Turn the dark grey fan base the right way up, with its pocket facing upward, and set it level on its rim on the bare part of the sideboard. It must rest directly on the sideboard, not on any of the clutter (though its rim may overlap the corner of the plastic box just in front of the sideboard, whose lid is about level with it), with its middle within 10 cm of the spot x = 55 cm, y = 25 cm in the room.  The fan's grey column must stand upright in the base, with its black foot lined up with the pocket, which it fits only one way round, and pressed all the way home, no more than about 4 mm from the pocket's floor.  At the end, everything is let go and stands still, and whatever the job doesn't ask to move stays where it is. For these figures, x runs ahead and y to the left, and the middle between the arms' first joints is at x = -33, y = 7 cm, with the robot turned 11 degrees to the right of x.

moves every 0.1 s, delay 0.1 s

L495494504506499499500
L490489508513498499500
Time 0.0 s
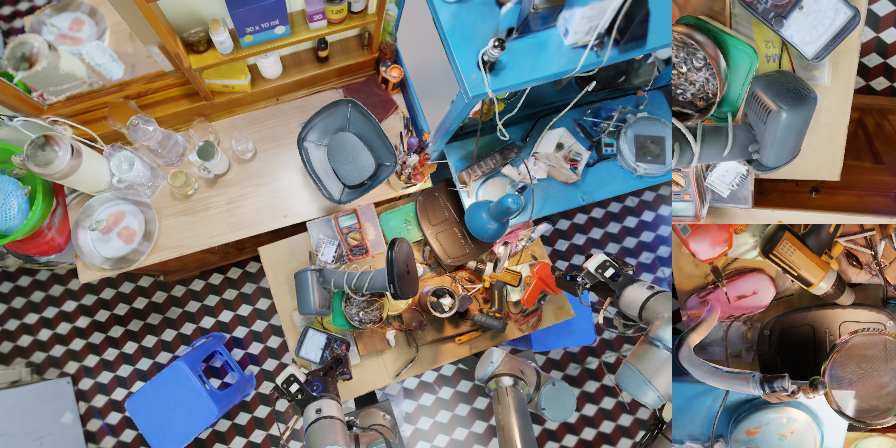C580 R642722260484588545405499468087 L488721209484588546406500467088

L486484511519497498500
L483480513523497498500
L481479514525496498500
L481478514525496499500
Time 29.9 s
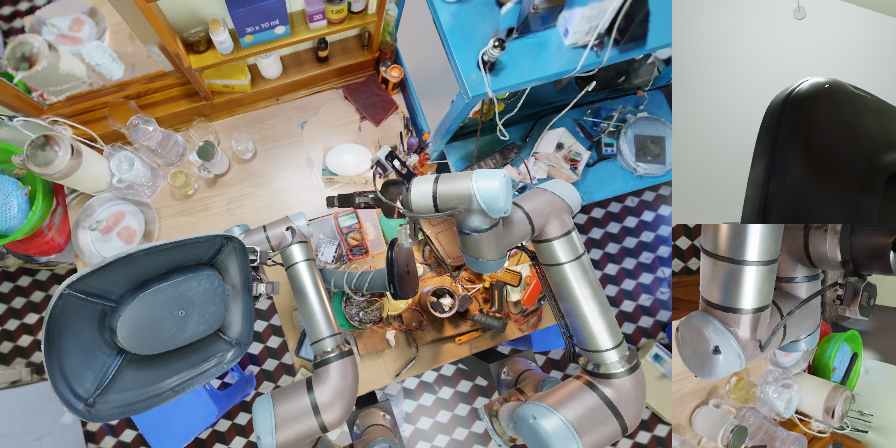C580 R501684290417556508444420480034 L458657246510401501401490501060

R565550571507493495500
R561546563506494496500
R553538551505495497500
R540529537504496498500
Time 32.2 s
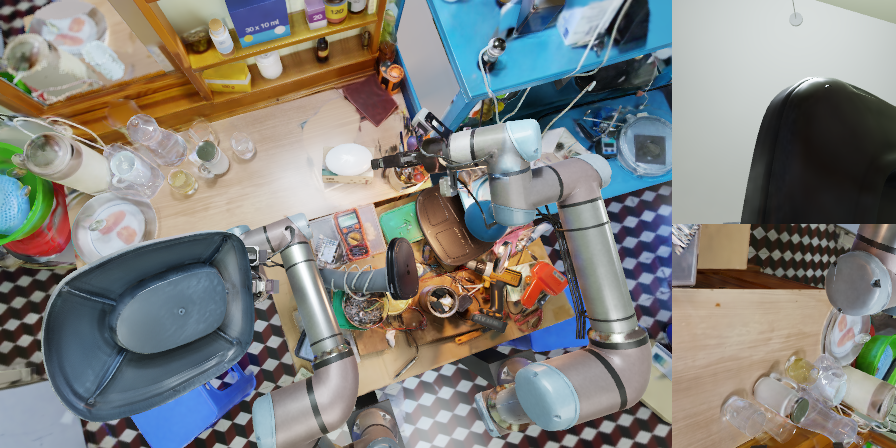C580 R524702315420560506442425468034 L458657247509401504400491498060

L485494533476471495490
L482498539471466496490
L480505543467462498490
L479514546463460501490
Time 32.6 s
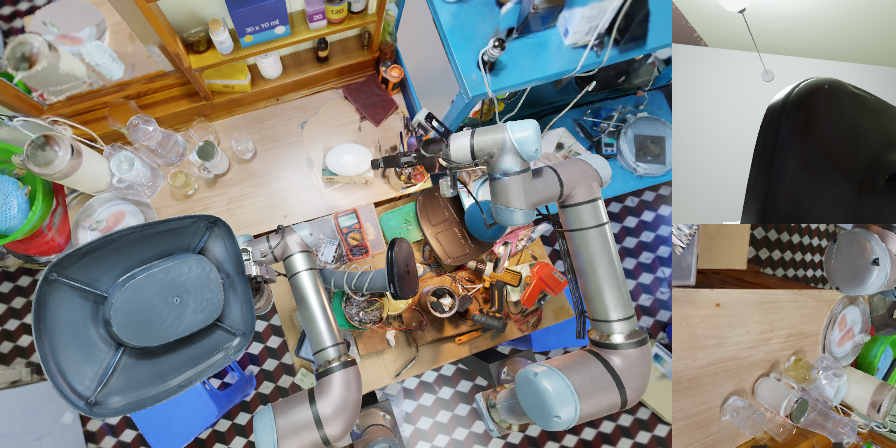C580 R524702314420560506442425468034 L455655254502403524403493477060

L478525546459459505490
L479535545456460508490
L480546541455461511490
L482555536454464514490
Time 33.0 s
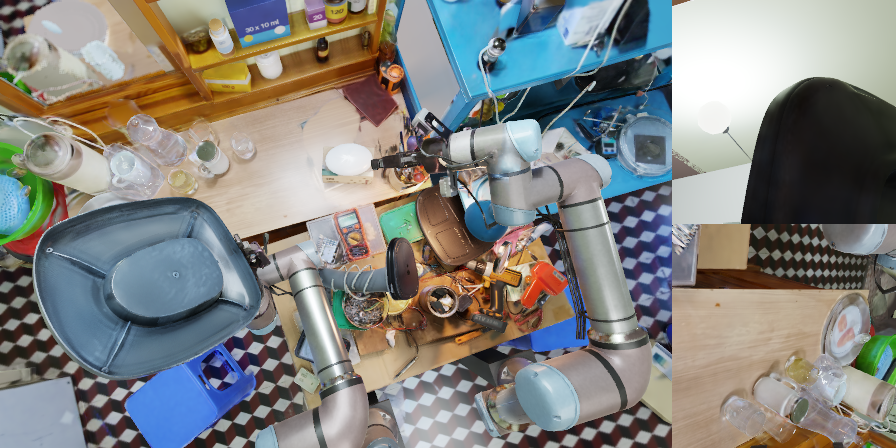C580 R524702314420560506442425468034 L449660266491416553416478451060

L484561530455468516490
L487565523457473517490
L490564517461477516490
L492560511466482515490
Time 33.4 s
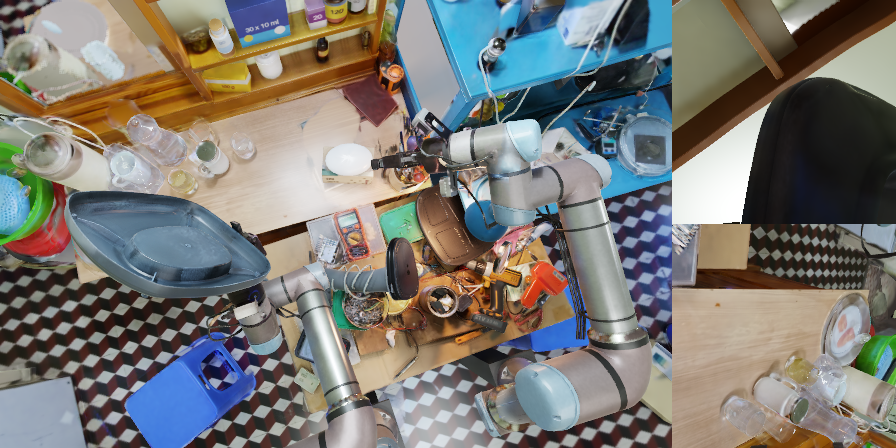C580 R524702314420560506442425468034 L446674274481439577435449443060

L495551507472487513490
L496539503479491510490
L498525501487494507490
L499514500492497504490
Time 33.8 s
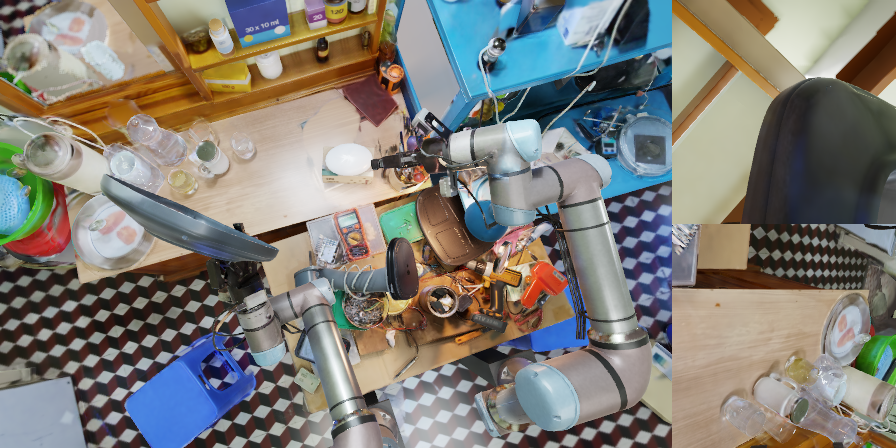C580 R524702314420560506442425468034 L444686276477457587449429452060

L499507499496498502490
L499503499
hold
hold
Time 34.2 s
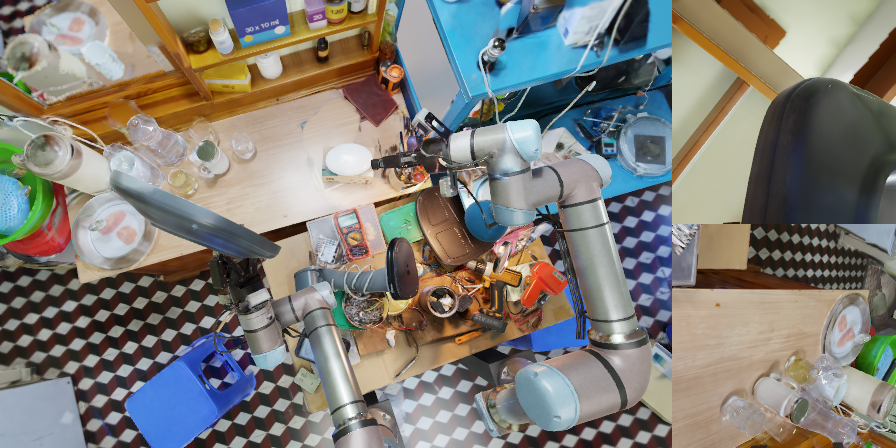C580 R524702314420560506442425468034 L444689277476461589452425454060

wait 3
L499502502499500501490
L497510506495499502490
L493522513489497505490
L489539520482495509490
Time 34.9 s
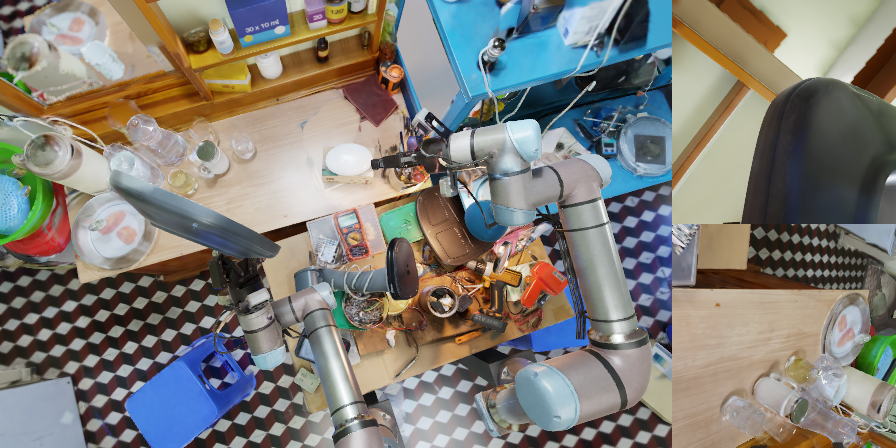C580 R524702314420560506442425468034 L444690277476462589453424455060

L484557526475493513490
L481575531467493517490
L478592532461494520490
L478606530456496523490
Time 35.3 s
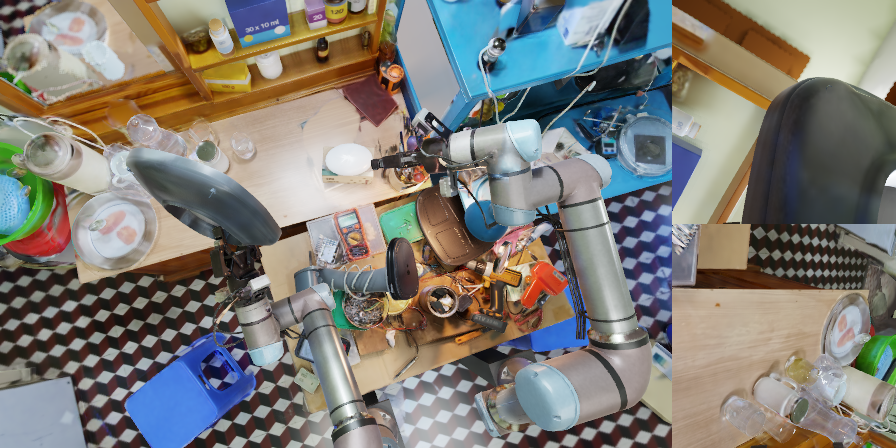C580 R524702314420560506442425468034 L440701282474477594463413468060

L478619525452498524490
L480628519450502526490
L483634510448506526490
L489604505460506519490
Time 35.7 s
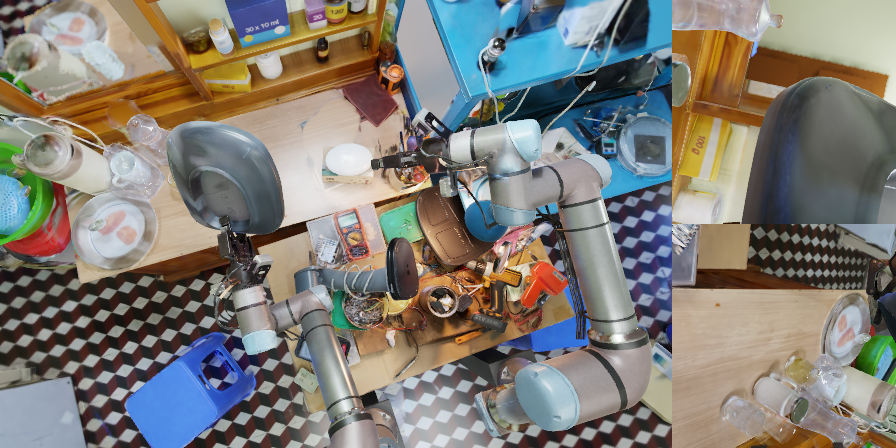C580 R524702314420560506442425468034 L435728289473509596482402504060

L492604497461509518490
L495604491461512517490
L498609484460514517490
L500609479460517516490
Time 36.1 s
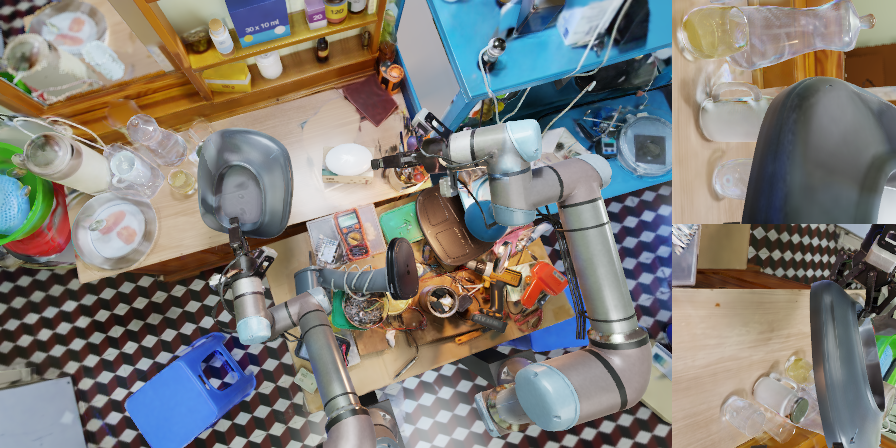C580 R524702314420560506442425468034 L432754289475537589500408538060

L503602475462518514490
L504590474467517511490
L505573476473515508490
L504554481481512506490
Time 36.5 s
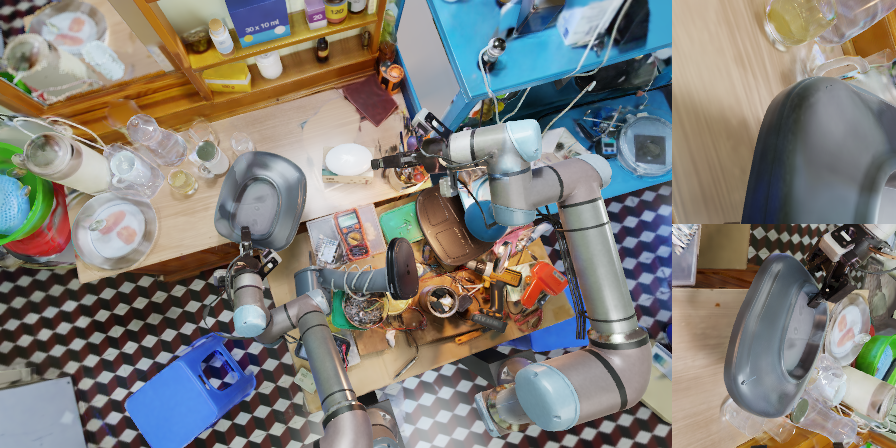C580 R524702314420560506442425468034 L432778284480561577518425564060

L503535487488508503490
L502521492493505502490
L502512496496502501490
L501507498
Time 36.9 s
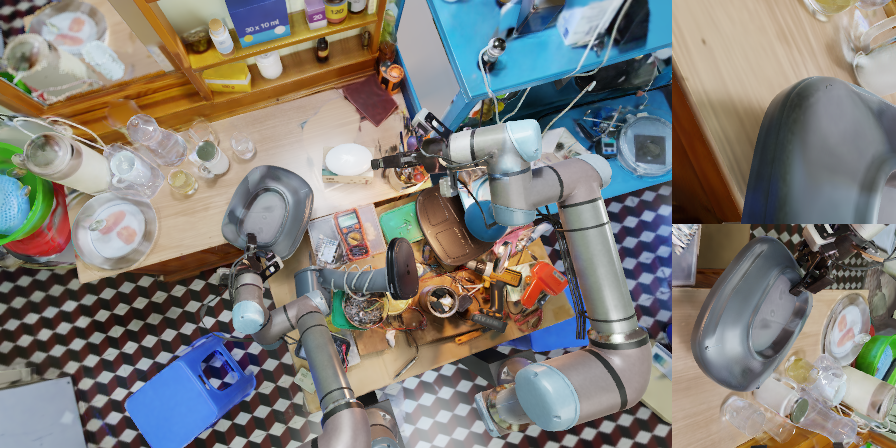C580 R524702314420560506442425468034 L433788280483569570526435571060

L501504499
L501503500
L501502501
hold
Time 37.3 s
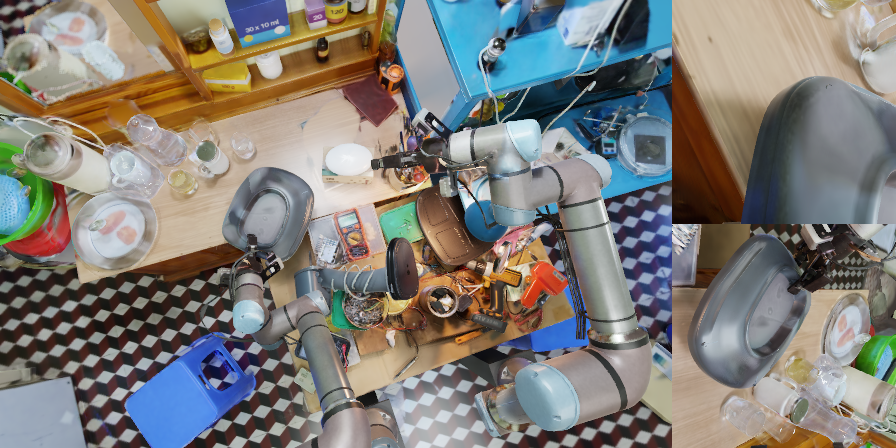C580 R524702314420560506442425468034 L433789279483570569527436572060

hold
hold
hold
hold
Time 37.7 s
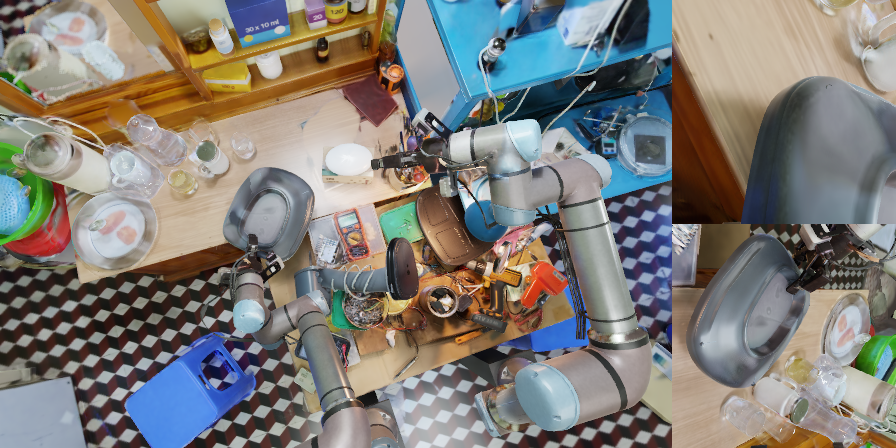C580 R524702314420560506442425468034 L433790279483571569527436572060

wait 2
L498503503
L497509506
L496510506
L495513508
L495515509
L495514508
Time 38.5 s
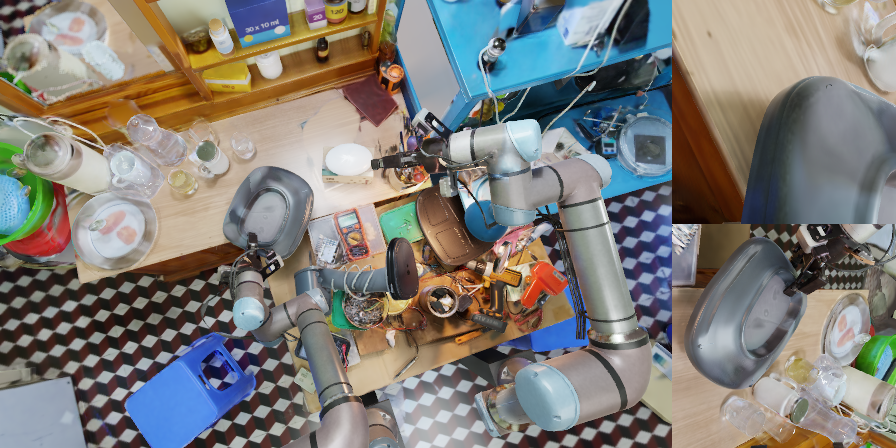C580 R524702314420560506442425468034 L433792281483571569527436572060

L495515508501500500490
L494517509
L495514508
L494516509
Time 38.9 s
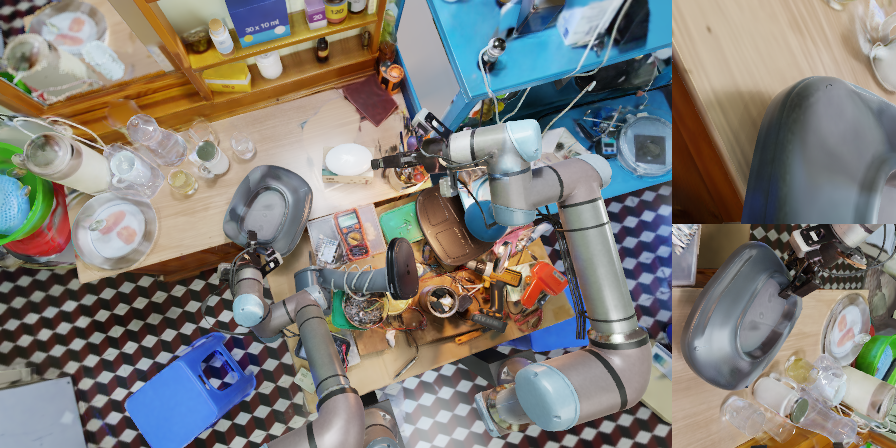C580 R524702314420560506442425468034 L431796283483570569527436572060

L494516509501500501490
L495514508
L496514505
L497514503
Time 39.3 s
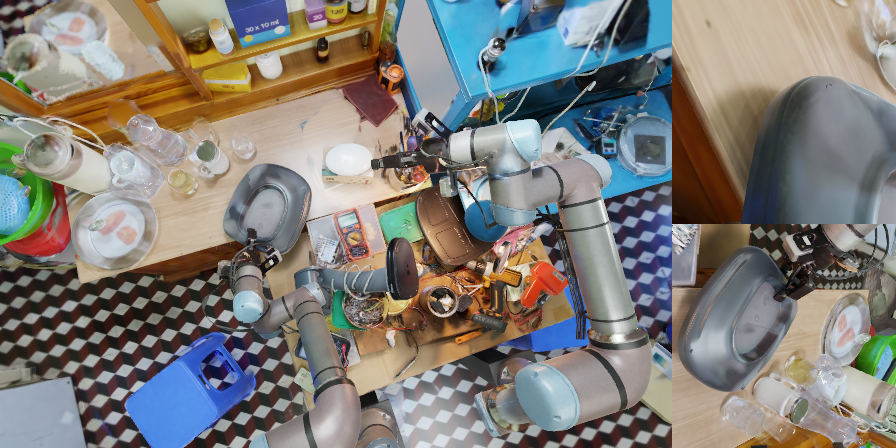C580 R524702314420560506442425468034 L430799285483570570527435571060

L498514501
L499514500
L499512500
L500511500
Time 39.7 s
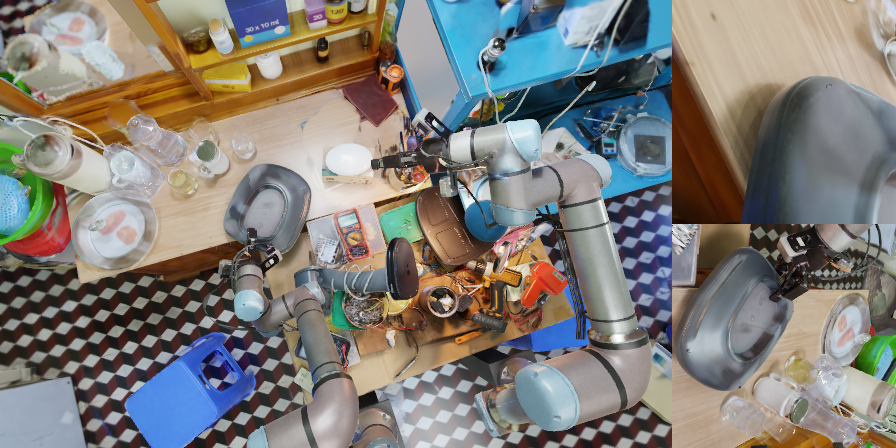C580 R524702314420560506442425468034 L430803286483569570527435571060

L500509499
L500508499
L500506499
L500505499
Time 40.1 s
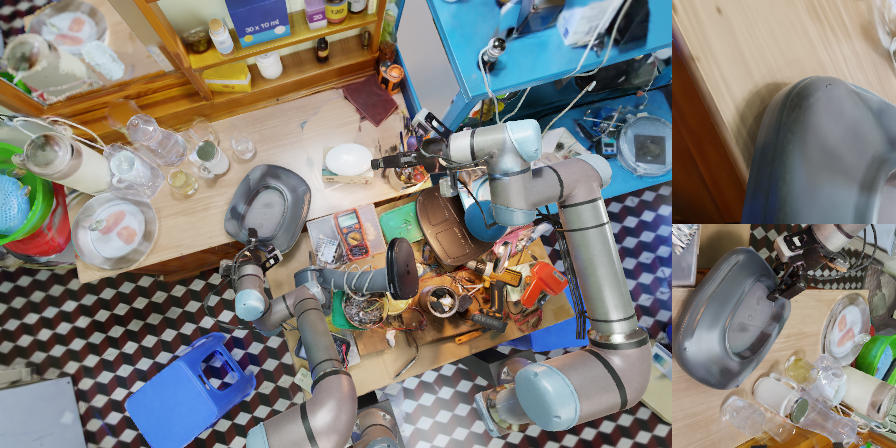C580 R524702314420560506442425468034 L430805286483569570527435571060

L500504499499500500528
L500503499499500500528
L500502499500500500528
L500501499500500500528
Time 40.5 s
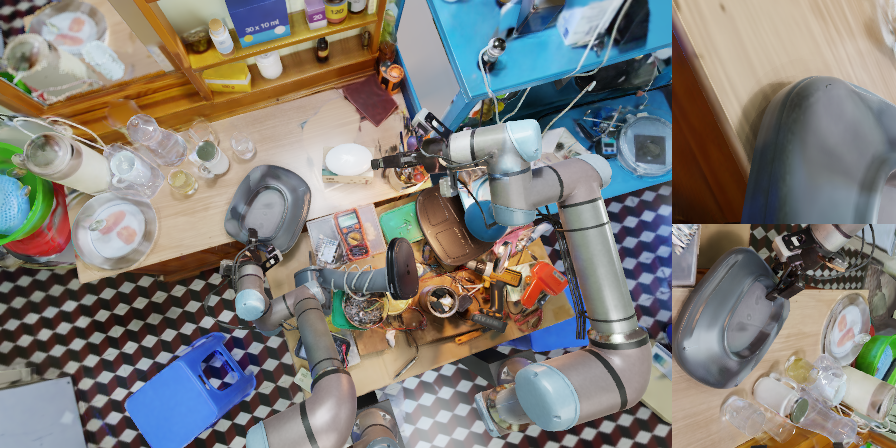C580 R524702314420560506442425468034 L430805286483569570527435571061

L500501499500500500525
L500501499500500500508
hold
hold
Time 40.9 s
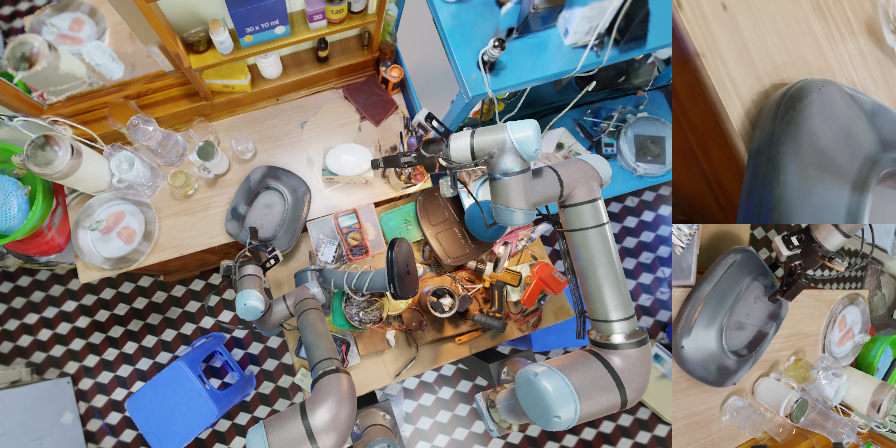C580 R524702314420560506442425468034 L430806286483569570527435571087

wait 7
L501495496
L502491492
L504485486
L505479481
L505470484
L503462488
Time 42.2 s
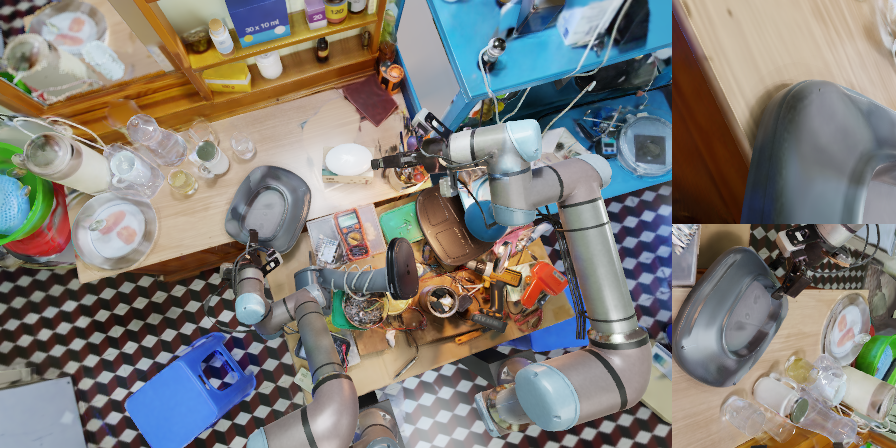C580 R524702314420560506442425468034 L430803283483569570527435571087

L502450493
L501441496
L501452498
L500464499
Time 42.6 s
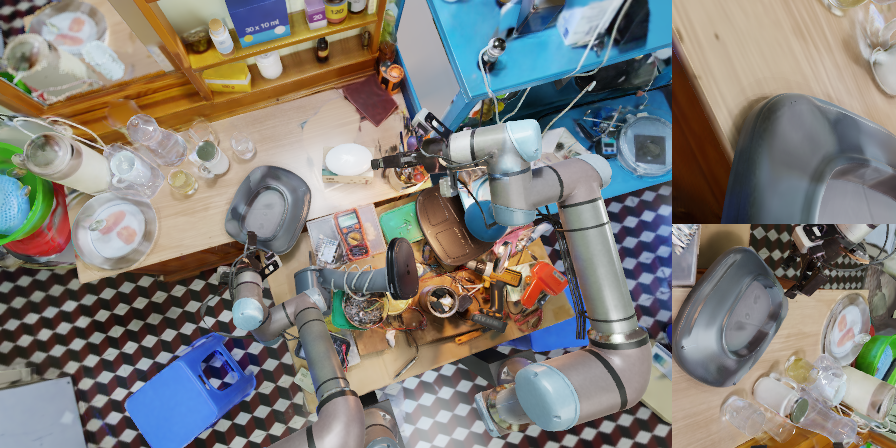C580 R524702314420560506442425468034 L431793281483570570527435571087

L500478500
L500487500
L500493500
L500495500
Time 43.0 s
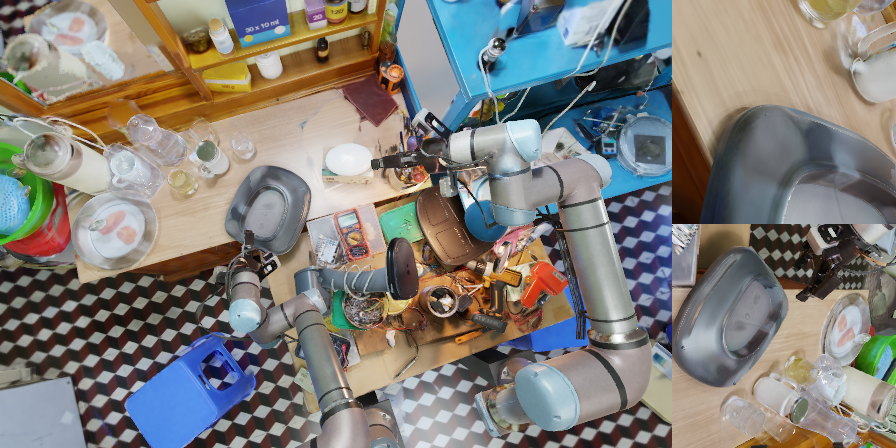C580 R524702314420560506442425468034 L431786281483570570527435571087

L500497500
hold
hold
hold
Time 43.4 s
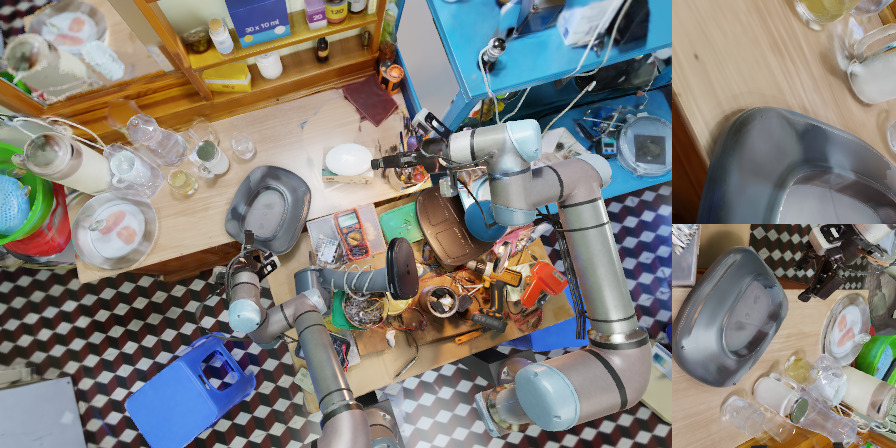C580 R524702314420560506442425468034 L431785281483569570527435571087

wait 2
L503501501499500499500
L511501501497501498500
L523501502495501495500
L539499502492501492500
L554499500488501489500
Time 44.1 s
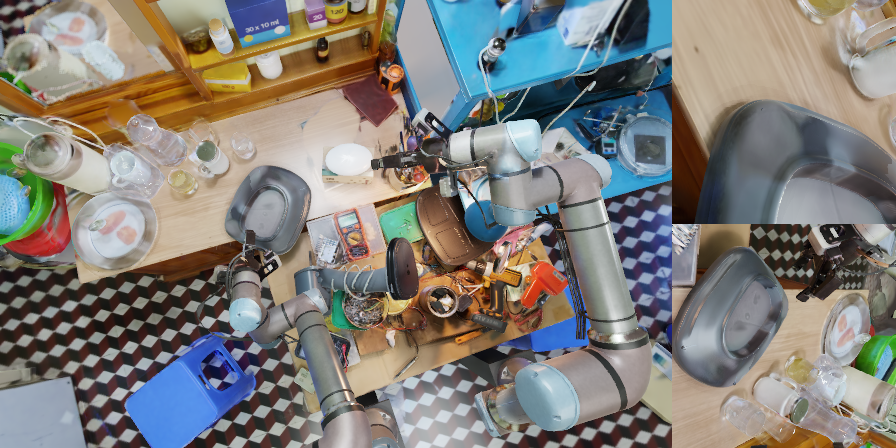C580 R524702314420560506442425468034 L433785281484571569526436572087

L569498495484501486500
L581498489481501484500
L590497481478500483500
L597496472475500484500
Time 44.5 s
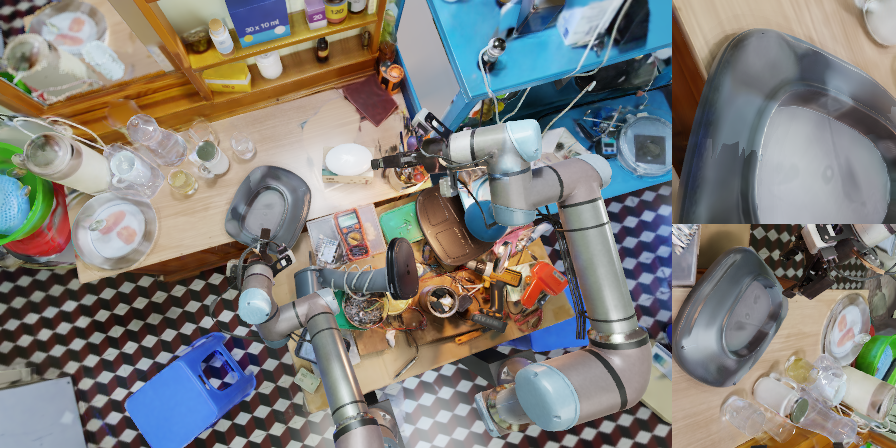C580 R524702314420560506442425468034 L451785280494581558520444580087

L600494462473500484500
L599492453472499486500
L596490445472499488500
L590489440472499490500
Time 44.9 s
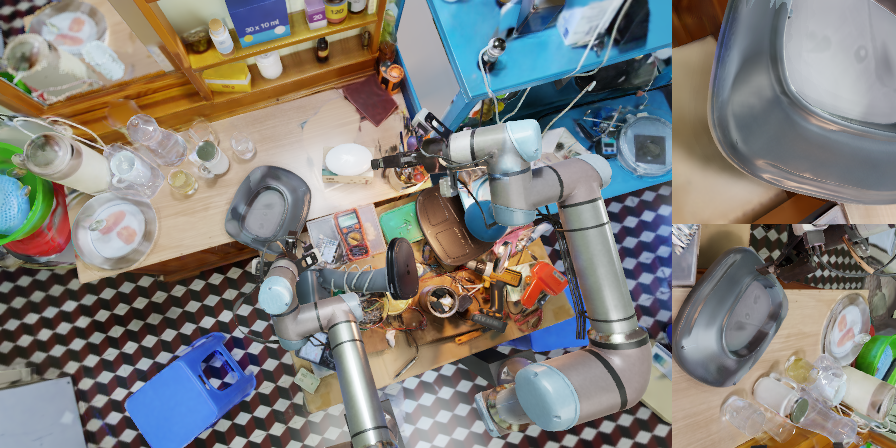C580 R524702314420560506442425468034 L475783271506592539513461591087

L581488437473499492500
L571488438475499494500
L559488442478499496500
L546490450482499497500
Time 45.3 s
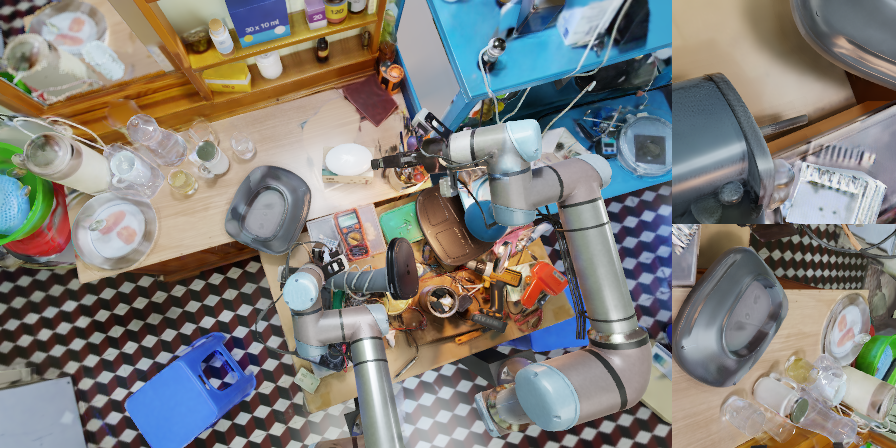C580 R524702314420560506442425468034 L494780257512598518510481598087

L533493462487499498500
L521496475491499499500
L512498485495499500500
L506499492
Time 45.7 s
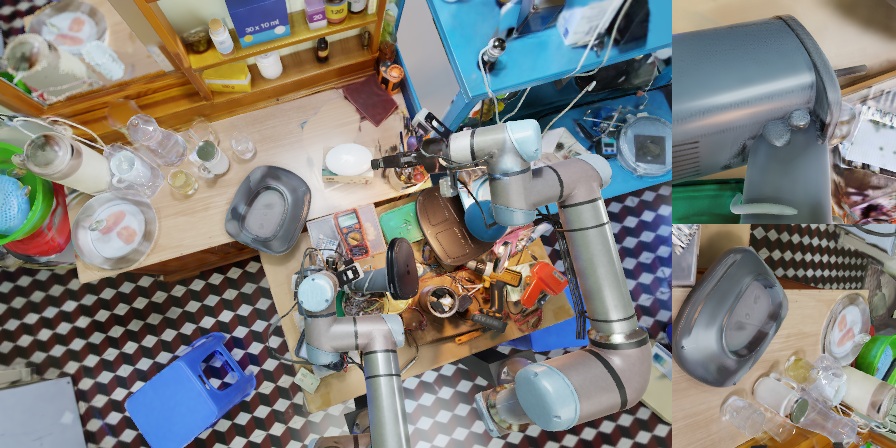C580 R524702314420560506442425468034 L501778249513599508509490599087

L503500495
L502501497
L501501498
L501501499
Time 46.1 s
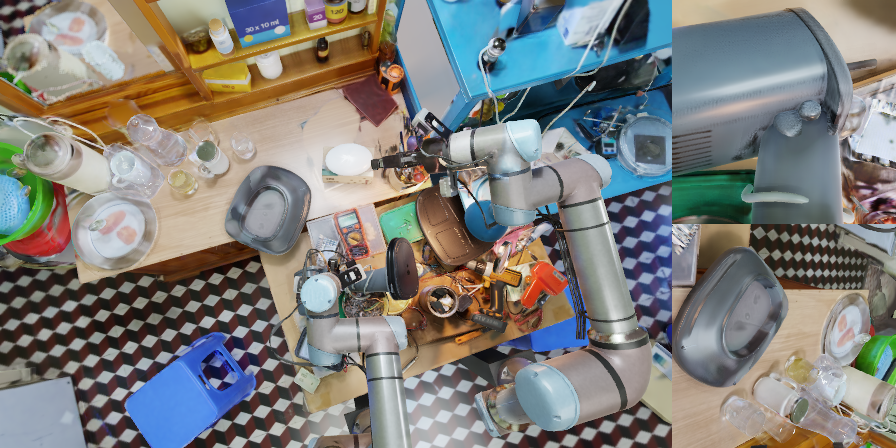C580 R524702314420560506442425468034 L502778248513599507509491599087

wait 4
L500506500
L501512501
L502517501
L502521502
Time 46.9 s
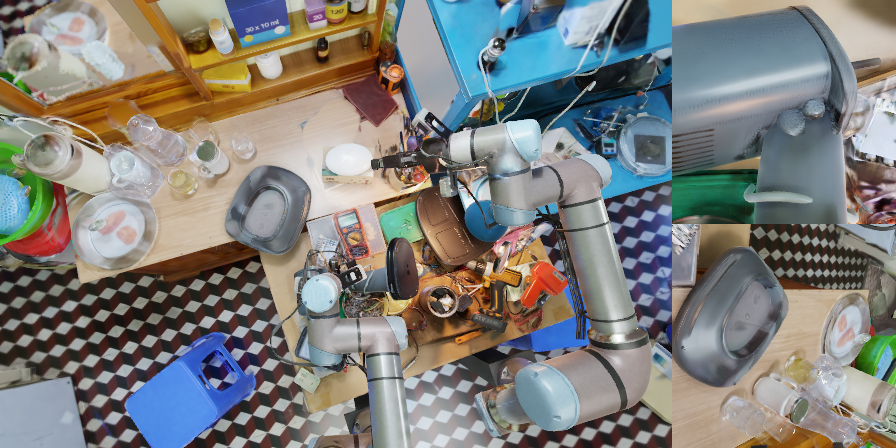C580 R524702314420560506442425468034 L502779247513599507509492599087

L503523502
L503524502
L503525502
L503525502
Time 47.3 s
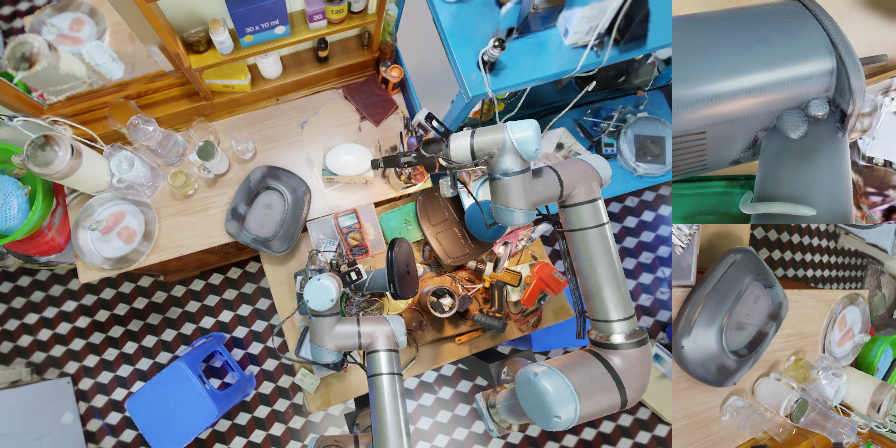C580 R524702314420560506442425468034 L503784248513599507509492599087

L503525502
L503525502
L503524502
L503524502
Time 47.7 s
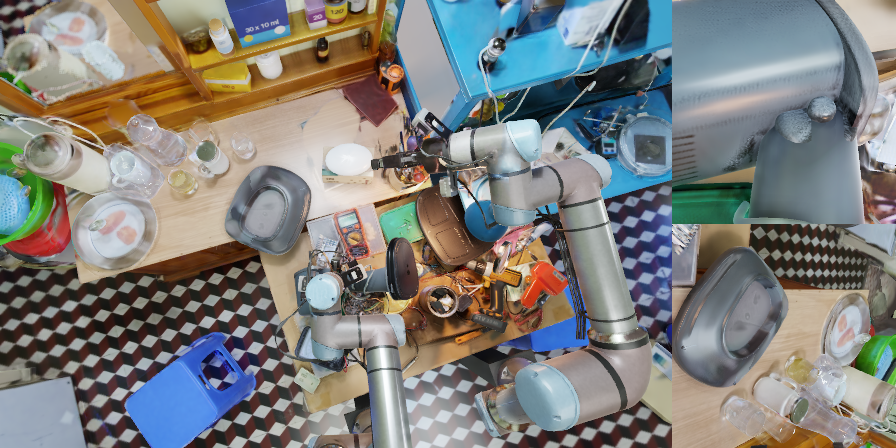C580 R524702314420560506442425468034 L504790248513599507509492599087

L502519502
L502513501
L501508501500500500460
L500504501500500500460
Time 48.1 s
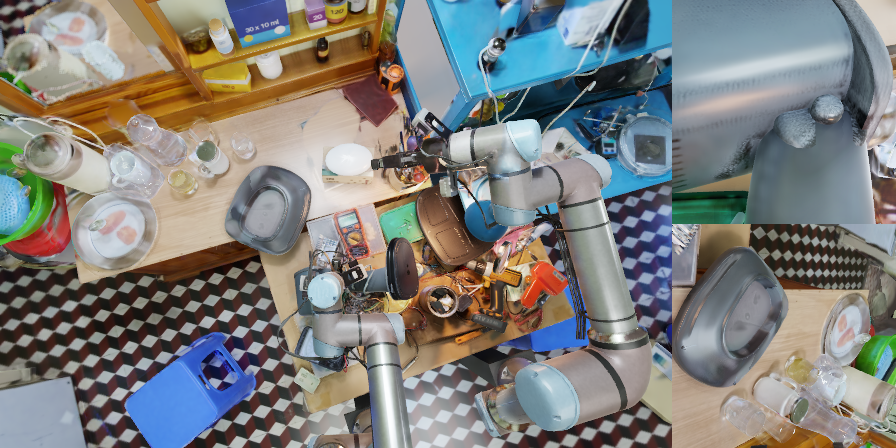C580 R524702314420560506442425468034 L504794248513599507509492599087

L500502501500500500460
hold
L500501501500500500460
L500501499499500499460
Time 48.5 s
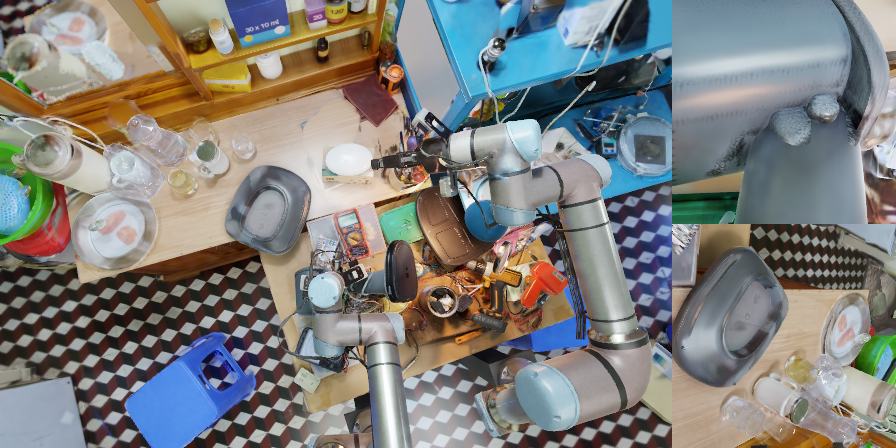C580 R524702314420560506442425468034 L504795249513599507509491599063

L500501499499500499460
L500501499499500499460
hold
hold
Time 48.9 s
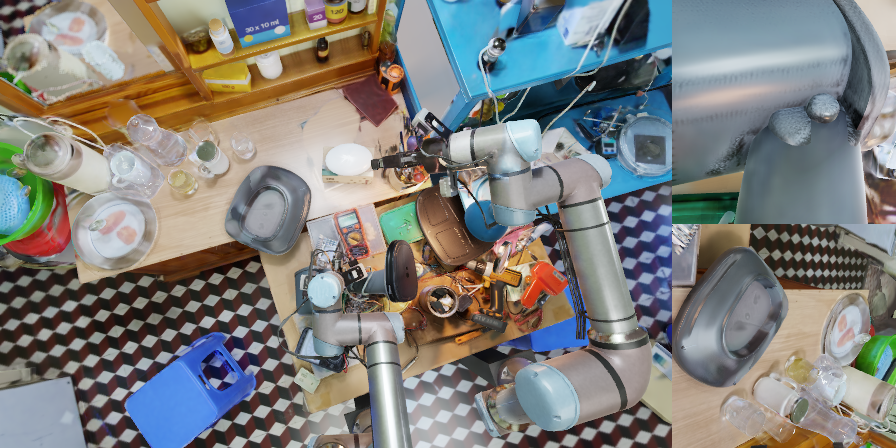C580 R524702314420560506442425468034 L504795249513599507509492599064

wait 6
L500499499
L500498499
L500496499
L500493499
L500488500500500501490
L499483500
